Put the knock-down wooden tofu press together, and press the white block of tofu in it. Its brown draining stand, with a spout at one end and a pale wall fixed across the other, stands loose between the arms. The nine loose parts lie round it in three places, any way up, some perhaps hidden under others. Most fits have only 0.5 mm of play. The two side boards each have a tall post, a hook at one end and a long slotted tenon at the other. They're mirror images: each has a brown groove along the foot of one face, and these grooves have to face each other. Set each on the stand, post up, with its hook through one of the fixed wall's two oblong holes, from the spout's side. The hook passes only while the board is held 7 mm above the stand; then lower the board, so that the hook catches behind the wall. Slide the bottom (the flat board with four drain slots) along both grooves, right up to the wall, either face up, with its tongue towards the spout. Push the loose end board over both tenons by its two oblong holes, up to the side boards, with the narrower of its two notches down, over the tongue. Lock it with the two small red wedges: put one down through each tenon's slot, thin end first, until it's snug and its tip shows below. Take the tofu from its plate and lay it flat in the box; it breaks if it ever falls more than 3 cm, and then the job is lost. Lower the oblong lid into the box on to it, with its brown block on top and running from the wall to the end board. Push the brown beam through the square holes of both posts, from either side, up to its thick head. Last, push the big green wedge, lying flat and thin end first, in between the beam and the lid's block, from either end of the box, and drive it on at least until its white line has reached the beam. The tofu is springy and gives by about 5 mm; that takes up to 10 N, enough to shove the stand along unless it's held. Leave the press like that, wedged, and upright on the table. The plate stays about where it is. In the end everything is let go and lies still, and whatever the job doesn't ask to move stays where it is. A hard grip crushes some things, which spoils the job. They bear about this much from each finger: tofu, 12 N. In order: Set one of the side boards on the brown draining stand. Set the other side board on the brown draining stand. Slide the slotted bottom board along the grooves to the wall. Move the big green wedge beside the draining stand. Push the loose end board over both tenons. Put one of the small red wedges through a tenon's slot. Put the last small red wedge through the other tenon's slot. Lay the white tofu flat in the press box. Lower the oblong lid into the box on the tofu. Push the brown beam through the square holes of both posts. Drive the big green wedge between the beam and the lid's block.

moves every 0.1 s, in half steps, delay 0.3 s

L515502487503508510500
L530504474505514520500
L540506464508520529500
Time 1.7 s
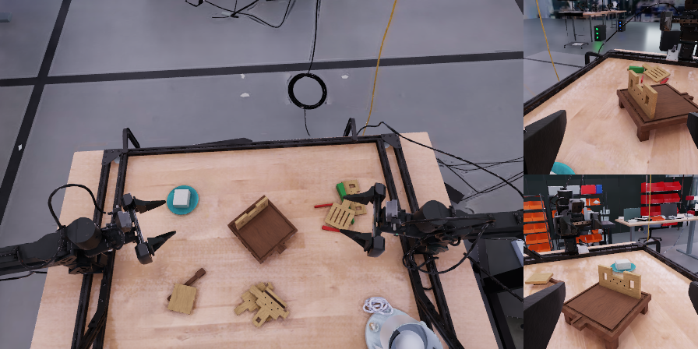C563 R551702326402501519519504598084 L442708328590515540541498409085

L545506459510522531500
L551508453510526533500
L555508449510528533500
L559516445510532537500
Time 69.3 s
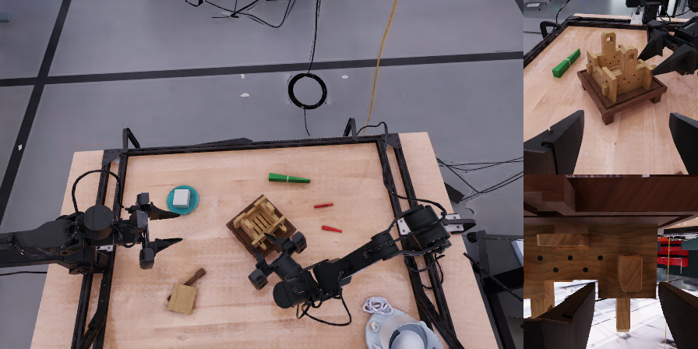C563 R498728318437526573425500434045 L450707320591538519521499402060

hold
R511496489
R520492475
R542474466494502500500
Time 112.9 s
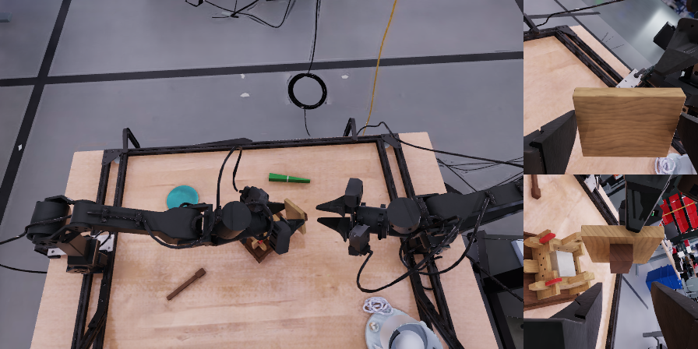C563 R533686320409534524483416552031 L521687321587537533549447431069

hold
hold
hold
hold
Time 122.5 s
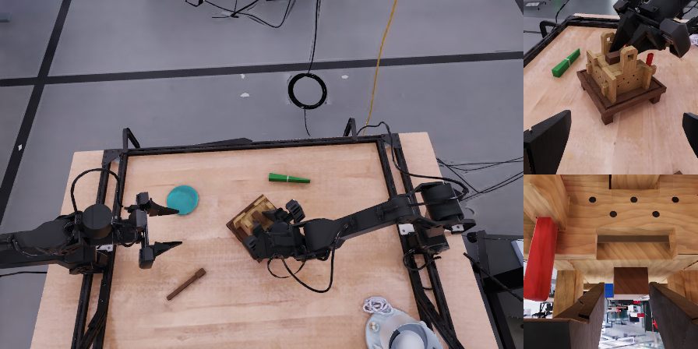C563 R498724332448561560425501434028 L450707320591538519521498402079

R508490492
R515478483
R526464470492502504500
R533452458482506507500
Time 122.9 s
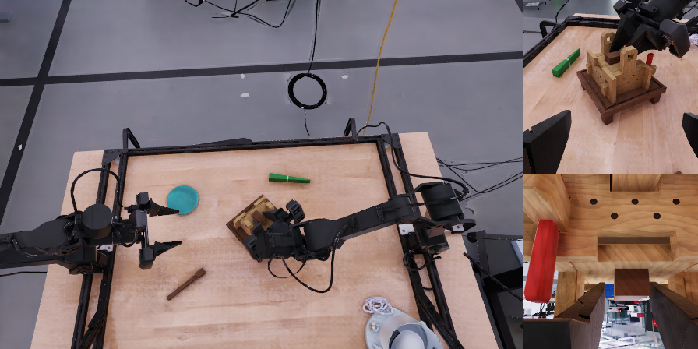C563 R499724332448561560425501434028 L450707320591538519521498402079

R523448457451518519500
R508452460424528529500
R488464463408536529500
R478476461406538524500
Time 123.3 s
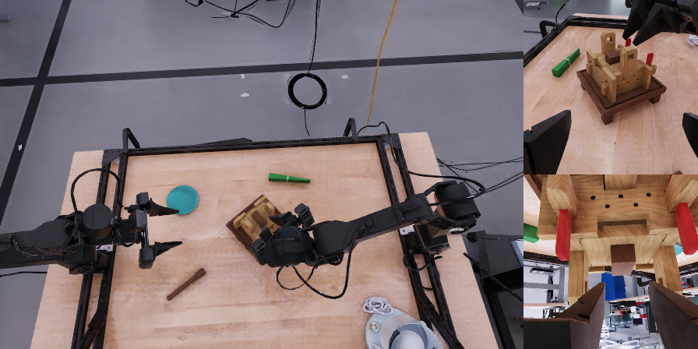C563 R504716325448564556423492437028 L450707320591538519521498402079

R460496458405540518500
R446512459405542512500
R426532457406544504500
R414548459406544498500
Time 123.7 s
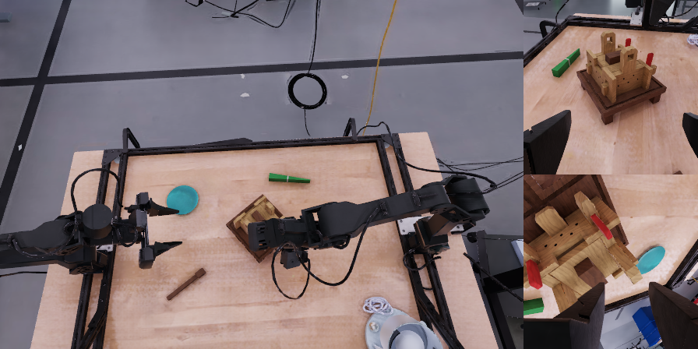C563 R501709317445579525417449478028 L450707320591538519521498402079

R402562460412540495500
R398570462418536491500
R400572466427532488500
R402572468435528484500
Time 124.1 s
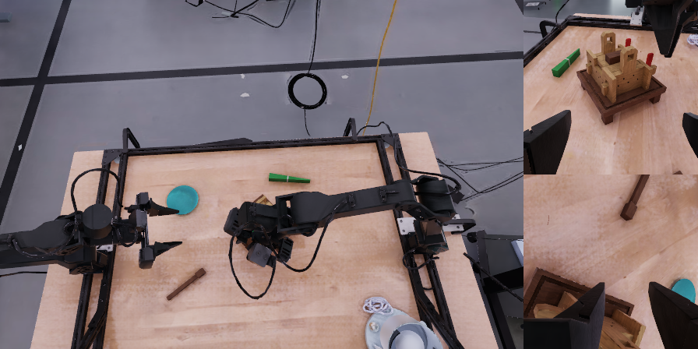C563 R486716309445583490421452539028 L450707320591538519521498402079

R425556477453520487500
R449540483469512490500
R470524494482506495500
R482512495490504497500
